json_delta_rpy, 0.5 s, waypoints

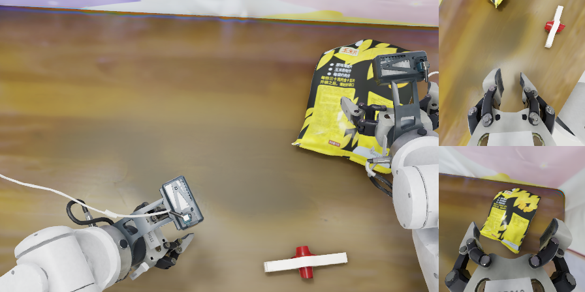R 557 -247 145, 79 12 -61, 15 -99 1, 126. L 345 49 96, 41 -57 -71, -86 -51 -8, 35. Camera 178 -16 1055, 30 2 -96, 6 -100 0

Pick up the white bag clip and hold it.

{"left": {"position": {"x": -51.3, "y": -142.3, "z": -34.4}, "rotation": {"roll": 8.4, "pitch": 10.5, "yaw": -18.9}, "grip": 0.27}}
